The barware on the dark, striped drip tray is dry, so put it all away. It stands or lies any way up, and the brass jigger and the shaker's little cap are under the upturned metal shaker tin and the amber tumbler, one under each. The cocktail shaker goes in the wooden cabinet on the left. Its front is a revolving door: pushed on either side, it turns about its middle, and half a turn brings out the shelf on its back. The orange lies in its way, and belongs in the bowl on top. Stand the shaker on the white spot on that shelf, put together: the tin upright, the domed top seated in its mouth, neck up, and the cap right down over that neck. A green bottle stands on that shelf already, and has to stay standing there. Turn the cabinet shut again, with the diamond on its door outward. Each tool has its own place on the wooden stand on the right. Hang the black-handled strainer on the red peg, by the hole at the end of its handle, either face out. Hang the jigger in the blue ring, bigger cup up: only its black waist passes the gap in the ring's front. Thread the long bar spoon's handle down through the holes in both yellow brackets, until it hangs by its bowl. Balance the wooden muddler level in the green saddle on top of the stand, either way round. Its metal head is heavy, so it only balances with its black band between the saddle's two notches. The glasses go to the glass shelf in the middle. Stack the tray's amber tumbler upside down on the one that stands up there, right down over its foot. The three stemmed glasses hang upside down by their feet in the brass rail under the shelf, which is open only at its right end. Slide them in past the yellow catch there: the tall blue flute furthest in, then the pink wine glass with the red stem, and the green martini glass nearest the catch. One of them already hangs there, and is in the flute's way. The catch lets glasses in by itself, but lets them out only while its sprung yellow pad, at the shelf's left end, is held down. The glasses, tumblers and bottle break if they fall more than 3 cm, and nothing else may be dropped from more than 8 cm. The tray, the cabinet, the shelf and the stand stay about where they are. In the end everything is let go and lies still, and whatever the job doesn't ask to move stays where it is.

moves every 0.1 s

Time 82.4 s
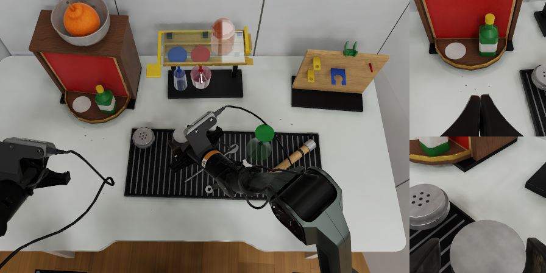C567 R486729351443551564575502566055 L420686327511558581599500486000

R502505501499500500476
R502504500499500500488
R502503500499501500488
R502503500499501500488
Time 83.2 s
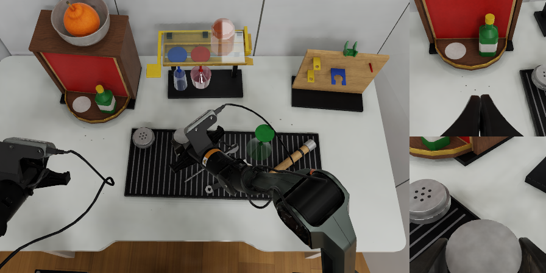C567 R488727350444555562575502566049 L420686327511558581599500486000

R498442503503501503490
R497442503504500503490
R497458502504500502490
R498472502504500502490
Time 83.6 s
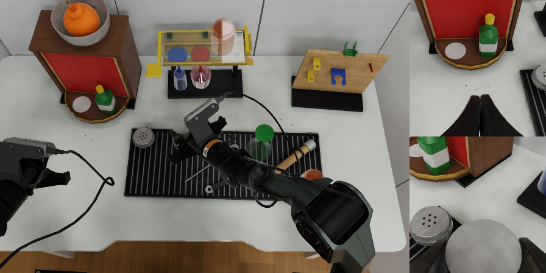C567 R488715351444555563576503565049 L420686327511558581599500486000

R497481501503500502490
R497483500503499502490
R496483501504499502490
R496481501504499503490
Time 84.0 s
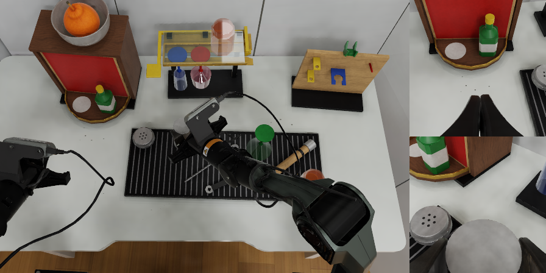C567 R488714351445555563576503565049 L420686327511558581599500486000

R496484501504499502490
R496488501503500502490
R497493501
R498497500
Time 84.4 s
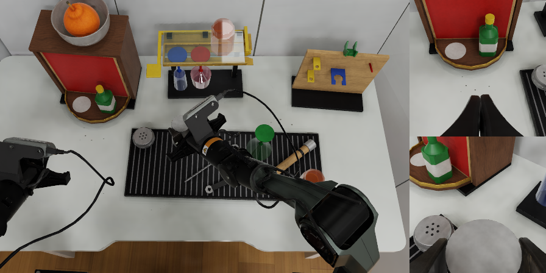C567 R487711351444553564576502565049 L420686327511558581599500486000

hold
hold
hold
hold
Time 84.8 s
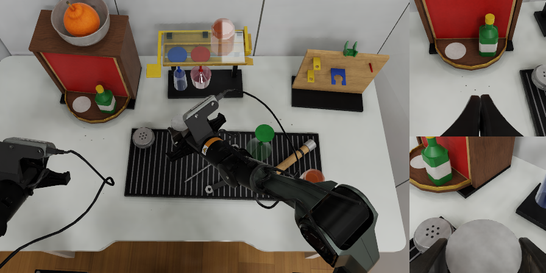C567 R487711351443552564576502565049 L420686327511558581599500486000

hold
R497498503498503505490 L502500505500497495540
R494495506496506511490 L503500510500493490540
R490491509494509517490 L505498515501489484540
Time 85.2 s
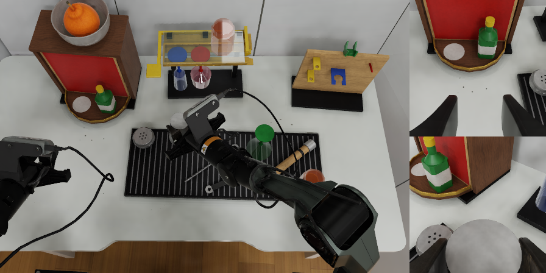C567 R486708352442549566578507563049 L420686328511557582599494490038

R488492511493510520490 L506498519501487481540
R488494511491511521490 L507497521502486480534
R489496510491511522490 L508497522502486480519
R489496510491510522490 L509497521502487480505
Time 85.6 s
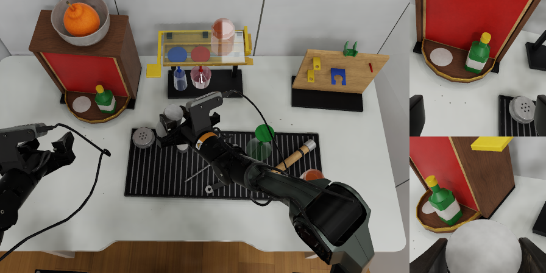C567 R482704356440540570580531551049 L422685334511553584596472505078

R489495510491510522490 L510497521502487479500
R490495510491509522490 L513497520503488479500
R490495509491509522490 L515496520503488478500
R491495509491508523490 L516496520503489477500
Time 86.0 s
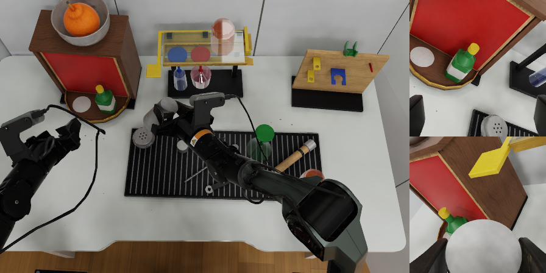C567 R479700359439531573575554539049 L426686340512549586586452516078

R490495509491508523490 L517495519503489477500
R491495509491507523490 L519495518503490476500
R491495508491507523490 L520496517503491476500
R492495508491507523490 L521496516502492476500
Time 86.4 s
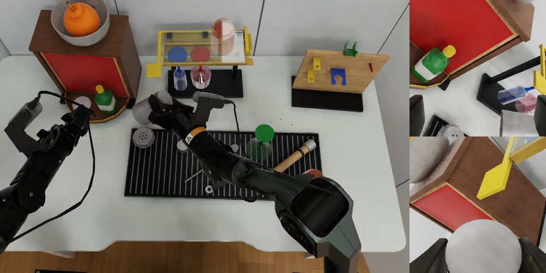C567 R476696362439522576561574528049 L432685345514544589568431524078

R491496508491506523490 L523496516503493476500
R492496508491506523490 L525495515503494476500
R493496507491505524490 L527495514503495476500
R493496507491505524490 L528495512503496477500
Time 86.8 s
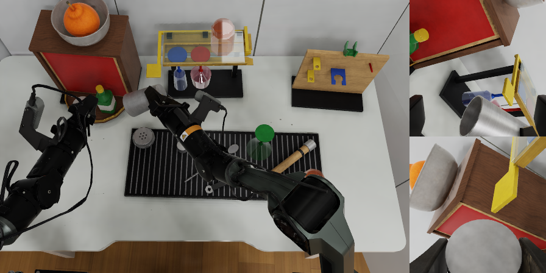C567 R474693365440513579542589517049 L440685350518538591545415527078

R493496507492505524490 L529495510503496477500
R494496506492504524490 L530495509502497477500
R494496506492504524490 L530495508502498476500
R495496506492503524490 L527495506501498477500
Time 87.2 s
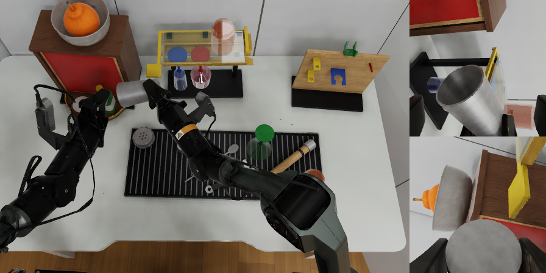C567 R472689367443504582517598508049 L449684352523531592520406527078

R495496506492503524490 L526496504501499479500
R495497505493502522490 L518496503501500488500
R496498504494501520490 L511497502502501494500
R497502502496500512490 L505497501
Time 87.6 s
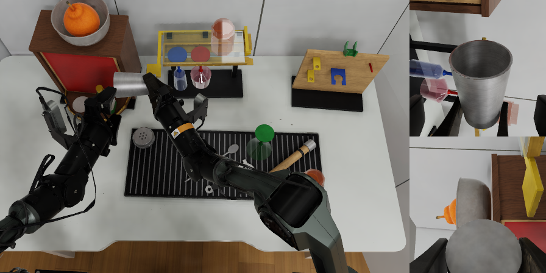C567 R471686368446496584494600501049 L453683353526527593505404527078

R498504501497500506490 L504498501
R498506501 L503500500
R498507501 L503500500
R498507501 L502500500
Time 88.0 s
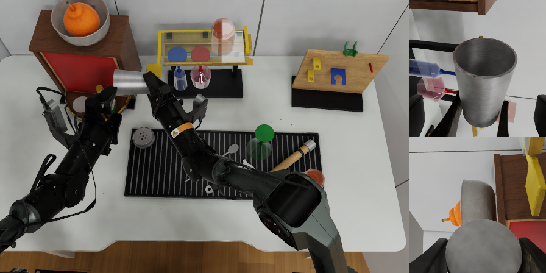C567 R471686369446495584490600500049 L454683353527526593505403525078

R498507500
R498506500
R499504500
R499502500
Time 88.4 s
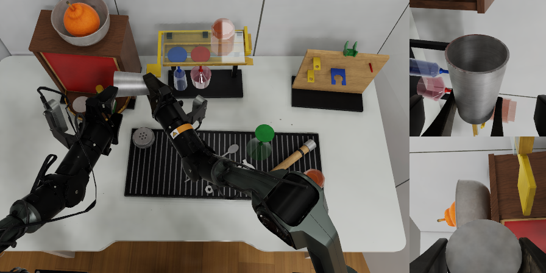C567 R471688369446496584490600499049 L454683353527526593506403525078

hold
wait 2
L503504509
L505506517499500501500
L508507524
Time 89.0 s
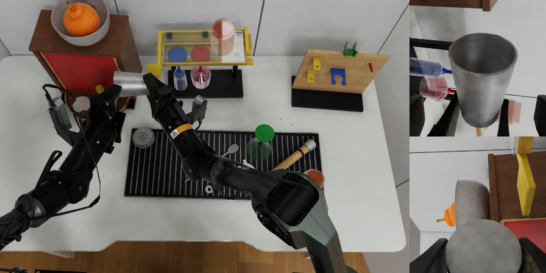C567 R471688369446496584490600499049 L456685356528527592507404526078

L508505525501500501500
L504503519
L503501517
L502500516
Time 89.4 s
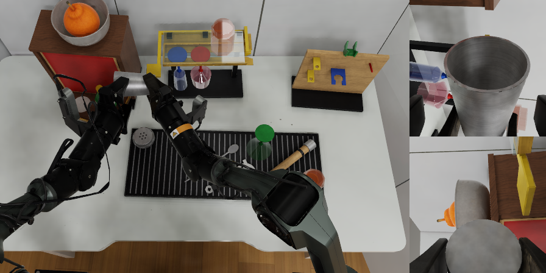C567 R471688369446496584490600499049 L458687362528527592508404526078

L502500515501500500500
L500500511
L500499509
L500499510
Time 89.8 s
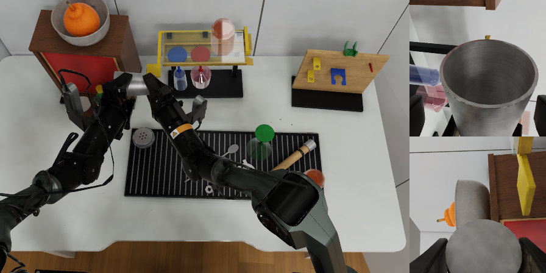C567 R471688369446496584490600499049 L460688365529527592509404526078

L500498510
L499498510
L499498510
L499498509
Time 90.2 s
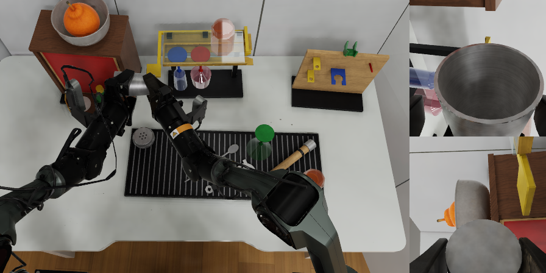C567 R471688369446496584490600499049 L460689368529527592509404526078

L498498507
L498498504
L497497503
L497496503
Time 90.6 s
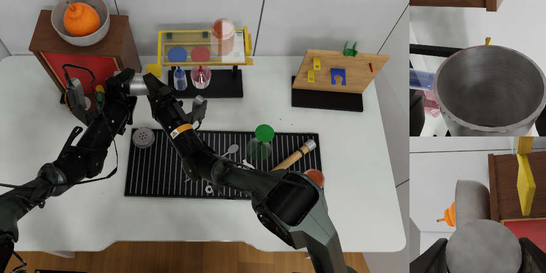C567 R471688369446496584490600499049 L460689369529527592509404526078

L497496503501499500464
L497497503501499500464
L498498502500499500478
L498500501500499500487
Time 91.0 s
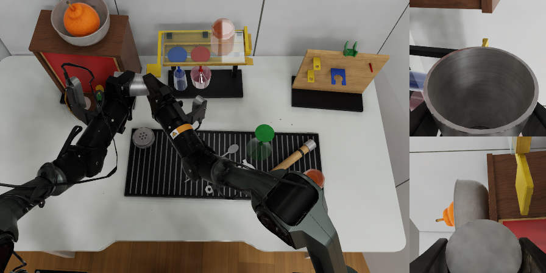C567 R471688369446496584490600498049 L460689369529527592508404525056

L498500501500499500487
L499500500500500501487
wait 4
R501500500500500500520
R500499500500500500520
R500499500500500500514
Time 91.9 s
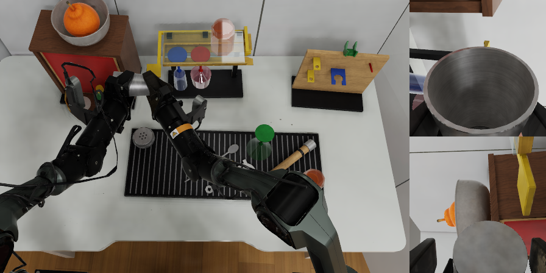C567 R471688369446496584490599499067 L460689369528527592511404525056

L501498500
L502498500
L502498500
L502498500
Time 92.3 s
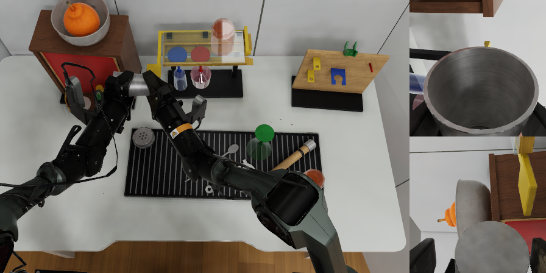C567 R471687369446495584490599499068 L460689369528527592510404526056

L501498500
hold
hold
hold
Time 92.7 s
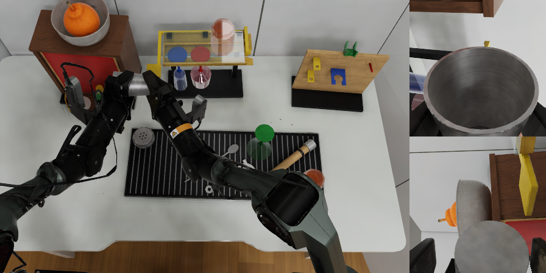C567 R471687369446495584490599499068 L460689369528527592509404526056

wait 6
R508502488
R515503475
R522503467
R524501465
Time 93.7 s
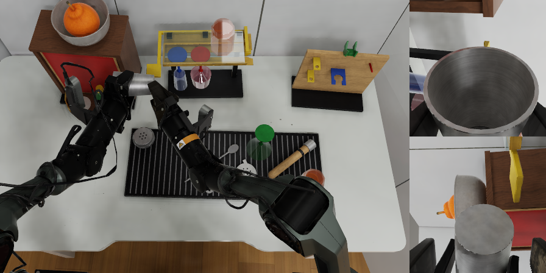C567 R475688361445497583492600498068 L460689369528527592509404526056

R536497485501505495500 L492502502502500506490
R547494505502509488500 L484504503504501511490
R557492520502512482500 L476506504505501518490
R563495527501513479500 L472509504506502522490
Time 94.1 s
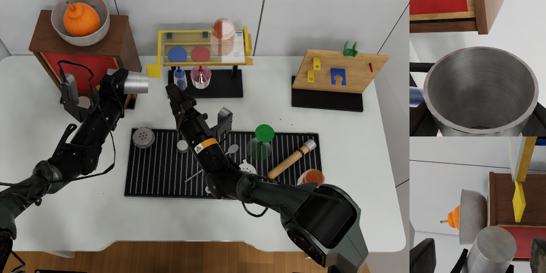C567 R488685361450501587504600501068 L455689371525527593519404522056

R566499524499513477500 L472513502506503525490
R566501520498512476500 L471514501506504526490
R567502515497511475500 L472515499505504526490
R568502512496510475500 L473516499504504526490
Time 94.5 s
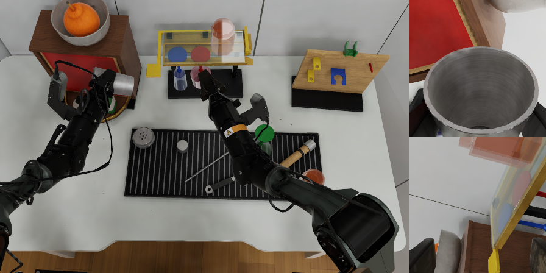C567 R508682367462512592530596500068 L445691372521526594543411515056

R568503506496509475500 L474517497503505526490
R568503502495508476500 L474517497503505526490
R568504496494507476500 L474517495503505526490
R567505492493506476500 L474517495503505526490
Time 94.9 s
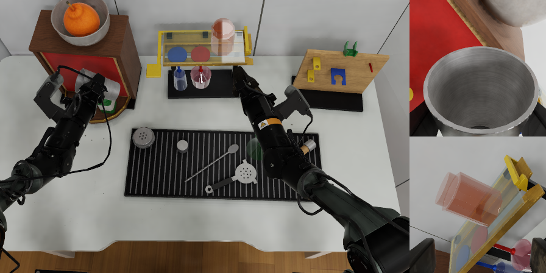C567 R529681367474523594554584494068 L436693372517527595566425509056

R566505487493504475500 L475517493502506526490
R564506482492503475500 L476517493502506525490
R561507477491501475500 L477518491501506525490
R558507472491500476500 L477519491501506525490
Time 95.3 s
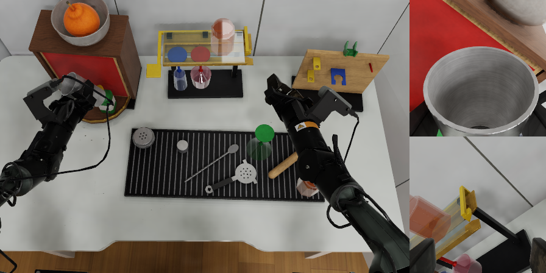C567 R549680362484535592574566488068 L428696371515529595583445504056

R553508467491499476500 L478522492501507525490
R550509464491498477500 L478525494501508525490
R544510460490495476500 L479530498500508524490
R540511457490494477500 L480533501500508524490
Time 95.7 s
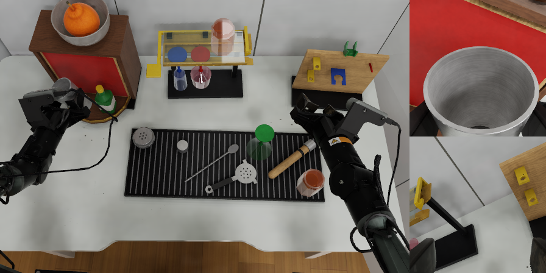C567 R564681350491545589589544487068 L420703370514531594595469497056

R533512454491492477500 L480539506500508524490
R528512453491491478500 L479541510501509524490
R520513453492490480500 L481538511502508521490
R515513453492489480500 L483534509502508518490
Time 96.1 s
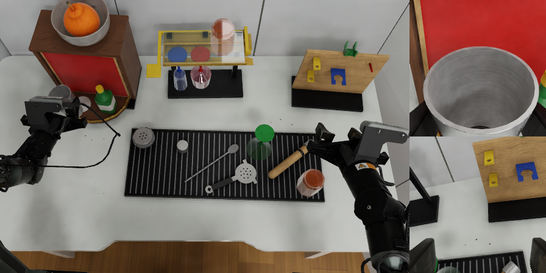C567 R573683335495553584598518495068 L413716373513535593599492489056

R509513459493489482500 L491522505502506512490
R504512464494490486500 L497511502501504506490
R501509478496494492500 L501503500501502502490
R500506490498497497500
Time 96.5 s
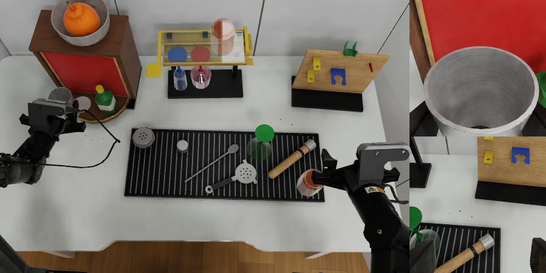C567 R575685324495558581600501505068 L411719374514535593599500485056

R500505497
R501504499 L501502499
R501504500499501502500 L501502499
R501504500499501503500 L501502499
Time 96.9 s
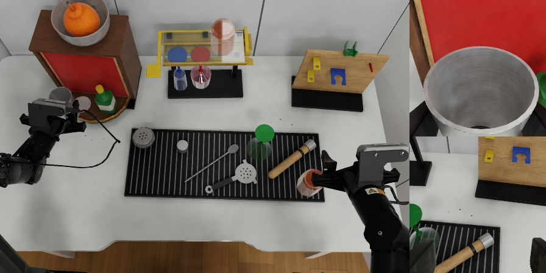C567 R575685324495558582600500506068 L411719374514535593599500485056

R501503500
R500503500
R500502500
hold
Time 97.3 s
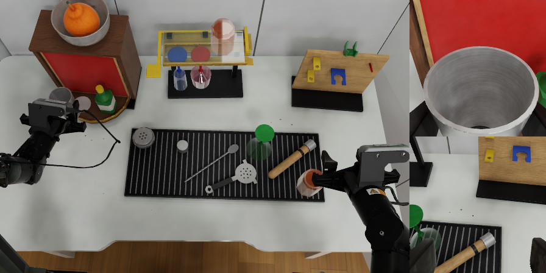C567 R575686324494558582600502505068 L411720374514535593599500485056

hold
hold
L502505511
L505508523
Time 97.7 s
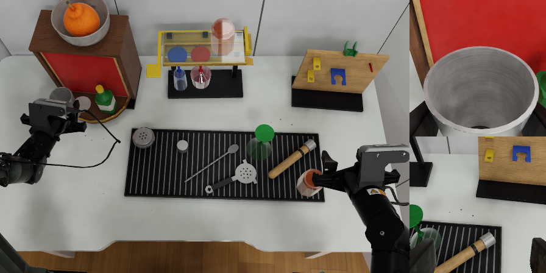C567 R575686324494558582600502505068 L411721375515535593599500484056

L505506521
L505506521
L503507521
L502508522
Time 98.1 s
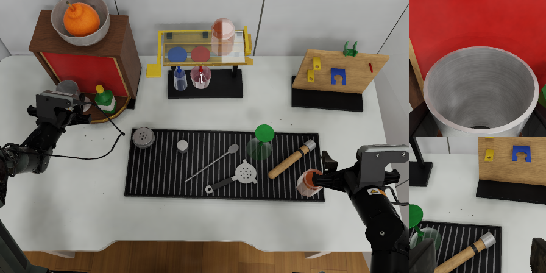C567 R575686324494558582600502505068 L413723382516534593599501483056

L501505515
L500507509
L500509506
L500510505
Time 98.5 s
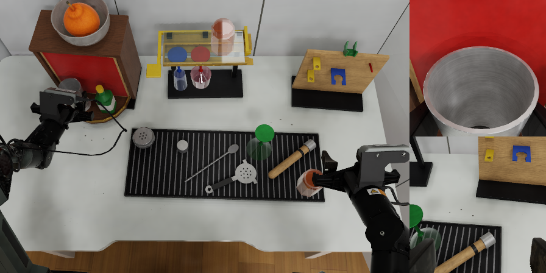C567 R575686324494558582600502505068 L413726385515536592599500483056

L500509505
L500503505
L500502504
L500502504
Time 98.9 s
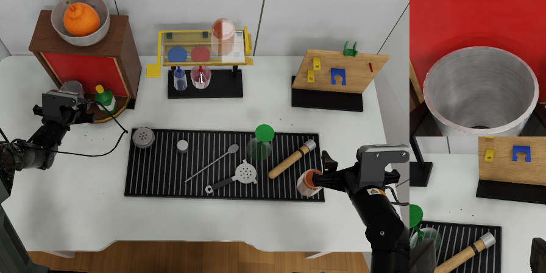C567 R575686324494558582600502505068 L413729385515536592599500484056

L500504504
L500501504
L500501503
L500501502
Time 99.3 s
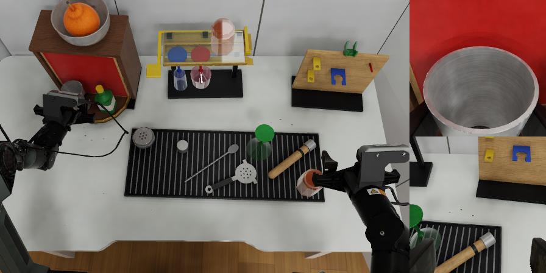C567 R575686324494558582600502505068 L413730386515535593599501483056

L500501502
L500501502
L500501502
hold
hold
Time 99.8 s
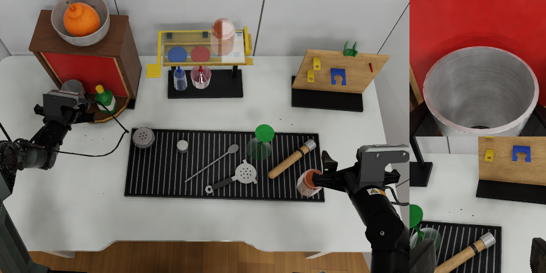C567 R575686324494558582600502505068 L413730386515534593599500484056

hold
L500501500499500501516
L500501500499500501516
L500501499499500501512
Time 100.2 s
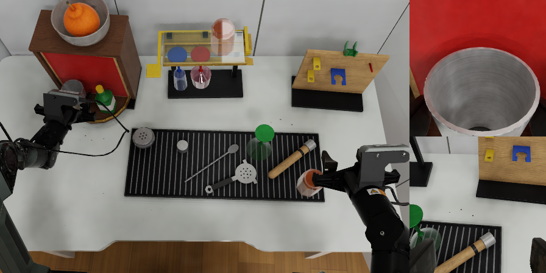C567 R575686324494558582600502505068 L413730386515535593599500484071

hold
hold
hold
hold
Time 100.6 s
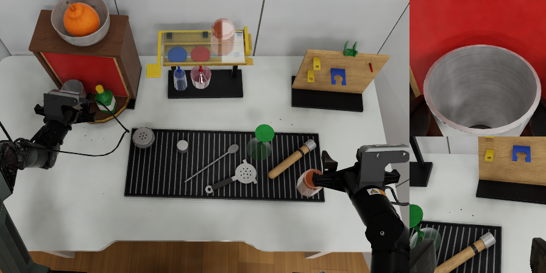C567 R575686324494558582600502505068 L413730386514535592599501484071

hold
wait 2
R487498487497496499512 L497495487
R475496474495491497512 L495491475
R476497454492492495507 L493488465
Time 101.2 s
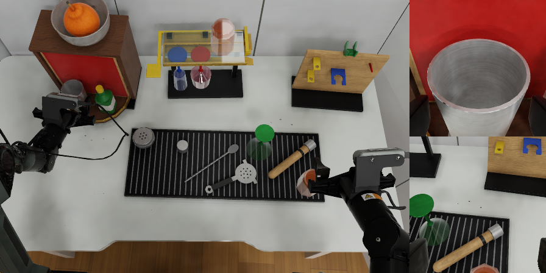C567 R571686319491561579599502510079 L413729382514536592599501485071

R483495441491494491500 L493486462
R507492440494504490500 L489482466501499502500
R527490445497512489500 L485479470501497505500
R543489462501518487500 L477473478499493510500
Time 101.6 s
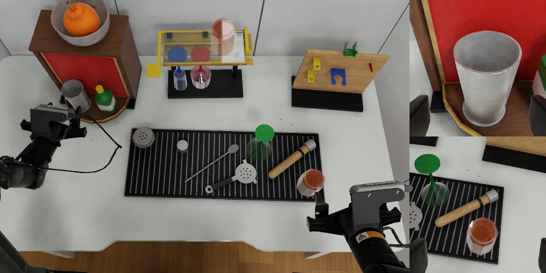C567 R572684300500566575599491508080 L409722371510536593599504487071

R551487475504520487500 L472469483496490513500
R553486497505519484500 L466466480493485514500
R552485512506518482500 L464464474490483513500
R548488526503513478500 L473464462488485508500
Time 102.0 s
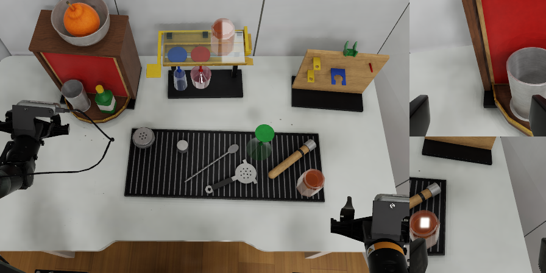C567 R588682298527562574596475487080 L398708365490541591598520502071

R542493535501508476500 L481465454487487504500
R540501540497502475500 L497471448487491498500
R538506541495498475500 L510475445487496494500
R536515540492493477500 L525480446488502490500
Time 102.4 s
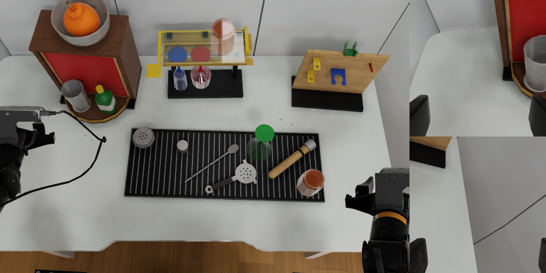C567 R601684310546556569586451483080 L397695349482551584598520509071

R533523539491490479500 L535483448490506488500
R527536534488485483500 L543486452493511488500
R520546531487482488500 L547487454495514488500
R511555523487479494500 L546488461497516489500
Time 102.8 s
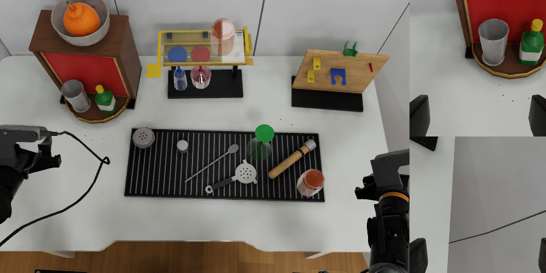C567 R611697319546559566577437502080 L410688333498557582600508497071

R503559517487478500500 L543489467499515489500
R492560508489478506500 L528495480499510493500
R484559503491479512500 L514500490499505496500
R475554497494480517500 L504503497
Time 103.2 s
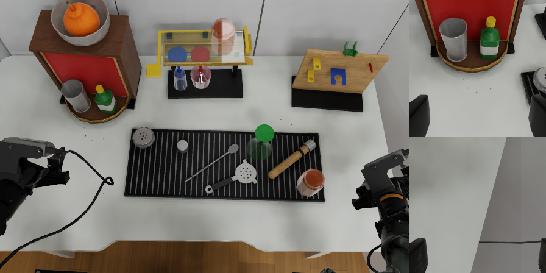C567 R611717321528570565578443527080 L419685327511557582599501486071

R470549494496483519500 L501504499
R465540492499484521500 L500504499
R462534491500485522500 L500504499
R461525490503487523500 L500503499
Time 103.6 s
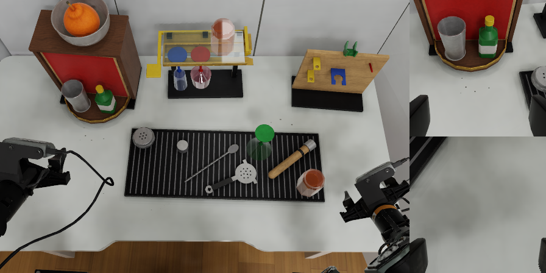C567 R602730317502575566584463540080 L420686327511557581599500486071

R459519489504488523500
R458511490506489524500
R458506491507491524500
R459499492508492525500
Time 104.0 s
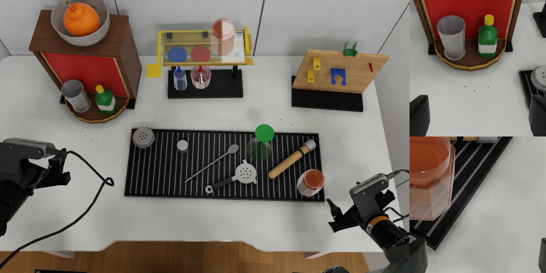C567 R591735314478570568587483545080 L420686327512557581599500486071

R460494492509493525500
R464488493510494524500
R466485494511496523500
R475488496508497516500
